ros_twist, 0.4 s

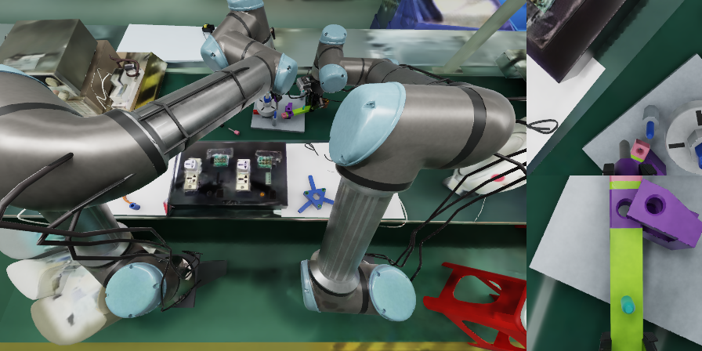R 692 -206 54, 0 0 -100, 94 34 0, 23. L 612 -44 201, 1 -30 -95, 74 64 -19, 21. Camera 76 1 753, 38 0 -93, 1 -100 0

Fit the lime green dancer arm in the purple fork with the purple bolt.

right_twist: {linear: {x: 0.011, y: 0.003, z: 0.000}, angular: {x: 0.00, y: 0.00, z: 0.00}}
right_gripper: {position: 0.000}
left_twist: {linear: {x: 0.000, y: 0.000, z: 0.000}, angular: {x: 0.00, y: 0.00, z: 0.00}}
left_gripper: {position: 0.000}
